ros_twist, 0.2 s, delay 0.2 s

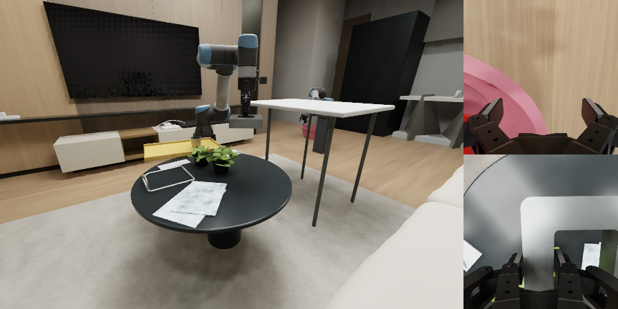R 714 -976 714, 0 0 -100, 77 -63 0, 30. L -689 1307 242, -50 -2 -87, -87 -1 50, 85. Camera 1373 -1480 838, -79 51 -34, 55 84 0

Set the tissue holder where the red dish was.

right_twist: {linear: {x: -0.114, y: 0.184, z: -0.371}, angular: {x: 0.01, y: 0.01, z: 0.78}}
right_gripper: {position: 0.000}
left_twist: {linear: {x: 0.000, y: 0.000, z: 0.000}, angular: {x: 0.00, y: 0.00, z: 0.00}}
left_gripper: {position: 0.085}
